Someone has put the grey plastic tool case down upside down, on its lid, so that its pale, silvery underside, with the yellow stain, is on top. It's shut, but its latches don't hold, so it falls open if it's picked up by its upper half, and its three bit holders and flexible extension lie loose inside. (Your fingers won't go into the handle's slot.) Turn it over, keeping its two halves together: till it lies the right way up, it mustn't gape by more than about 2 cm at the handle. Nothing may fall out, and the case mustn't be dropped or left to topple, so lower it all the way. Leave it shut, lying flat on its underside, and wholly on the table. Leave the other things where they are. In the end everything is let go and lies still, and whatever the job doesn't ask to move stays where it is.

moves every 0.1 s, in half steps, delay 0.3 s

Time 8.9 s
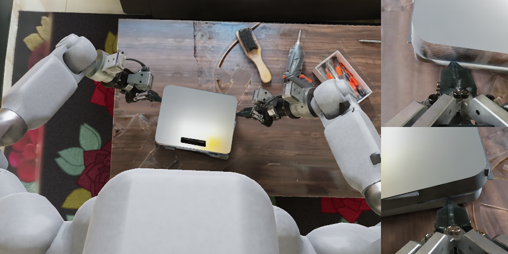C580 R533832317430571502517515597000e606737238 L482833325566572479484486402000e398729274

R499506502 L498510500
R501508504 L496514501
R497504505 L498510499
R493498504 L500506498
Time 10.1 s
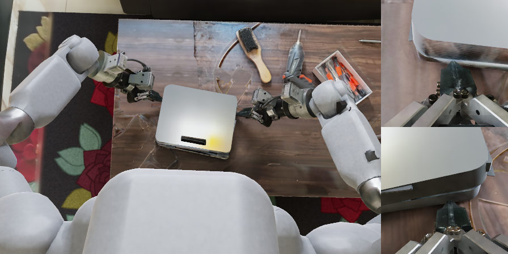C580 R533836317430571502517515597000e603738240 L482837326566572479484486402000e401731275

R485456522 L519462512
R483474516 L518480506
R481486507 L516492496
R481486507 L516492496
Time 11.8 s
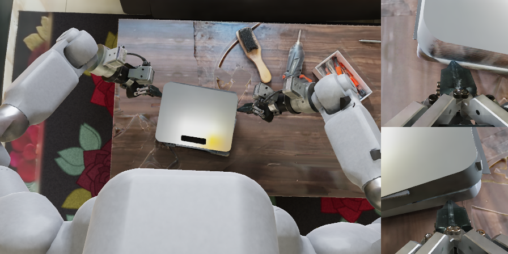C580 R533830319430572501517515597000e606736240 L482831328565572478483485402000e399728276

R491424564505500505500 L525430554
R491424568505500505500 L526430556
R493430565513500503500 L527436553513500495500
R492434562523500501500 L525442552521500493500
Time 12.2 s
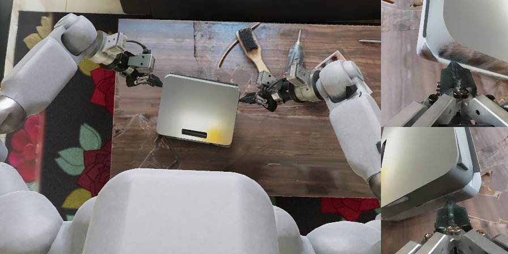C580 R534819327430571501517515597000e607734244 L483820336565573478484485402000e398725279

R487446542531498499500 L521454528527504494500
R486456528535498500500 L521462520535504492500
R485468506535498500500 L518470500535504490500
R484476494536498498500 L520478487535504492500
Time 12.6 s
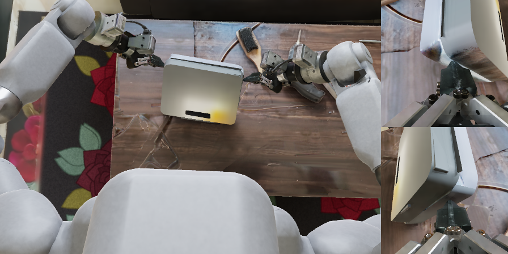C580 R536808339432572512518501598000e609732244 L485810347567574488484499401000e395722280

R481482480534498498500 L517484475535504492500
R479486470534496498500 L514488464533504492500
R477488456533496498500 L511490450531504493500
R474488444531498499500 L510490440531504493500
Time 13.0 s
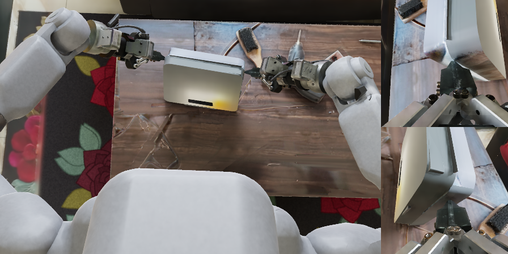C580 R536805340434570528517478596000e613730236 L485806349569572505484522404000e388721272

R473492430531498499500 L509494424529504491500
R472496418529498499500e521462425 L506498414529504491500
R469504413523496501500e517464434 L505506408523504494500
R469508411516496500500 L502514405516504496500
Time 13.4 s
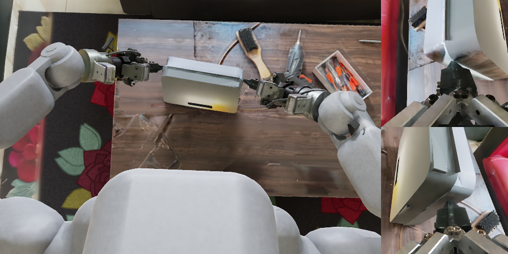C580 R535804333437563545515454587000e617726222 L484805342572566523486546413000e379718259

R471508429511496502500 L507514424509504496500e487494456
R471512429509496502500 L507518424507504496500e492498459
R471514429511498504500 L507516424511504495500
R470512433507498504500 L506518429507504496500
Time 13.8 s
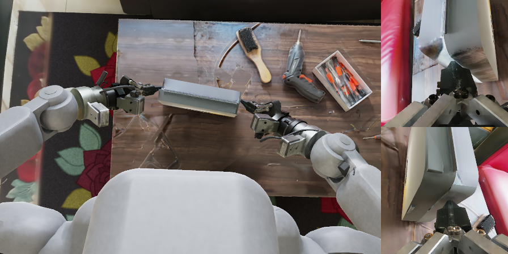C580 R533805320439557555513439578000e620720209 L482806329574559534487561422000e373713247

R469520431509498502500 L505526427508504498500
R471526431513498501500 L506530422512504497500
R473524439505498503500 L508528430505504497500
R473526447507498504500 L509534434505504497500
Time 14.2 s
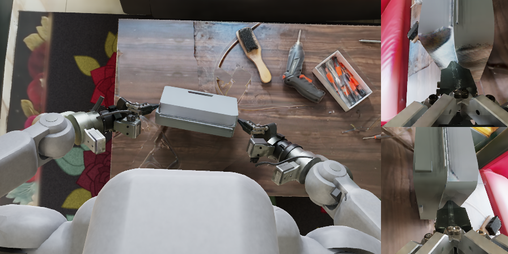C580 R531808309439552560512432572000e620717202 L480809319574554539487568428000e371712240

R474528451515498503500 L508536440513504495500
R475540448511498504500 L509548436511504495500
R475542455509498504500 L509548442509502496500
R479534470509500502500 L513540458507502496500
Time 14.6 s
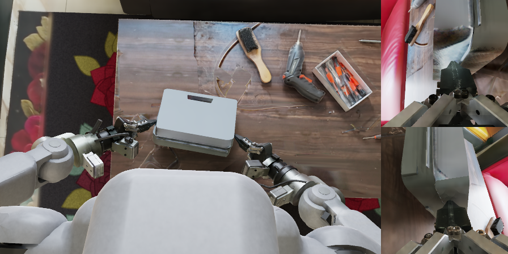C580 R529816297440547564510424565000e616718196 L479816308575549544488576436000e372713236

R478530476509500502500 L512538464505504497500
R480520486507500504500 L514528472503504495500
R481516488 L514522474
R482510494 L515516478
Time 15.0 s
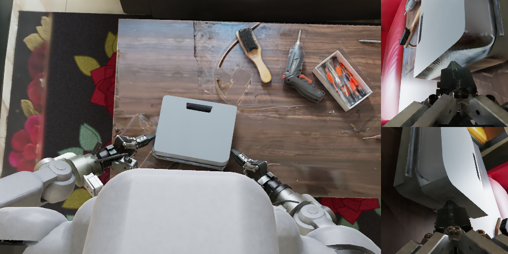C580 R528824290440544567509421560000e612722193 L478824301576546547488580441000e374718233

R483506498 L516512482e514516489
R494498499 L507506486e507508488
R503494497 L497502488
R517488494 L481494490
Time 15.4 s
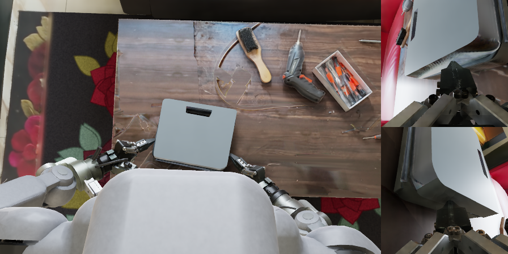C580 R528829288440542568510420559000e609724193 L477828300576544547489581442000e377721232

R532482495 L466488496
R547466497502500500540 L451472503502500501540
R551450498502500500540 L450456508502500501540
R545434498500500500540 L456438506500500502540
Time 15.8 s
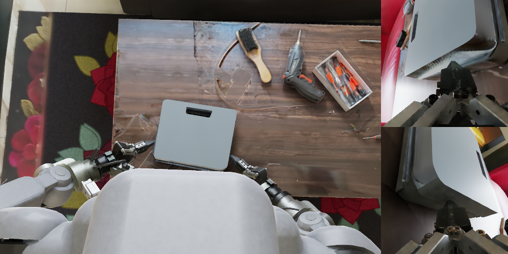C580 R530827287439541567510420559000e612721193 L474827298578544545489580441000e375718231

R536422498500500500540 L465426506500500500540
R528420497502500500540 L478422503502502500540
R520422497502500500537 L484424500502502500536
R510452500500500500522 L494456499500502500521
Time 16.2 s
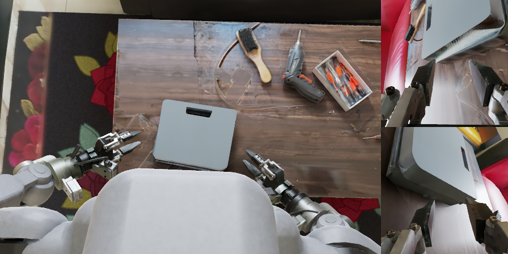C580 R539817286439541567510420559044e619712193 L466818300577544546489580441046e369709231

R502480501500500502510 L500486498500502500509
R501496504
R501498506
R501498506
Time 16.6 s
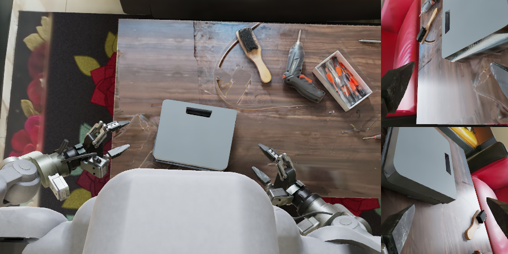C580 R542806285438542567510420559086e626701194 L463806300577544546489581442087e364698232

R501498506
R501498504
R501498504
hold
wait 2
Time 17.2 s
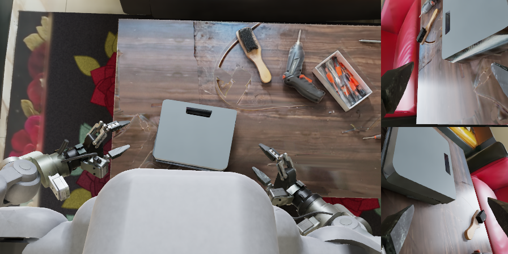C580 R542805285438541567510420559087e626701194 L463806300578543546489581442088e364698232

hold
hold
hold
hold
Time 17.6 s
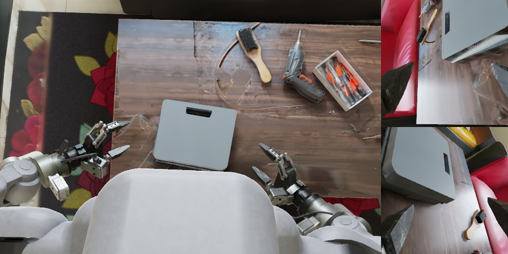C580 R542805285439541567510420559087e626701194 L463806300578543546489581442088e364698232

hold
hold
hold
hold
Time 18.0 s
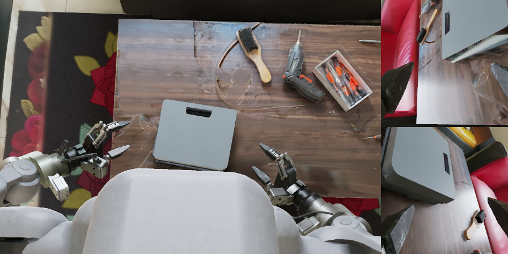C580 R542805285439541567510420559087e626701194 L463806300578544546489581442088e364698232

hold
hold
hold
hold
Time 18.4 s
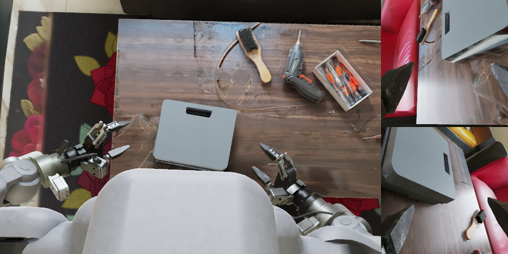C580 R542805285439541567510420558087e626701194 L463806300578544546489581442088e364698232

done
